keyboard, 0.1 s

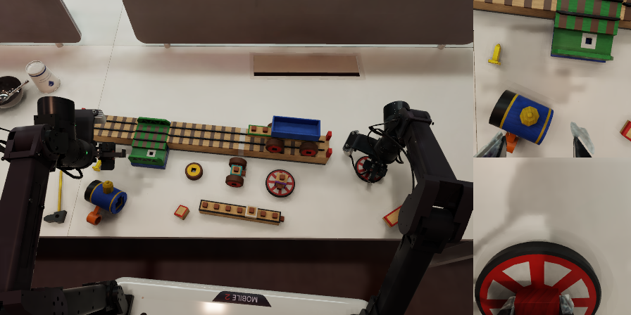R 393 854 383, 1 100 0, 51 0 86, 26. L -325 676 323, 0 94 34, 100 0 -1, 47. Camera 878, 0 90 44, 100 0 0

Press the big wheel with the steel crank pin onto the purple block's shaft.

R> r12 x25
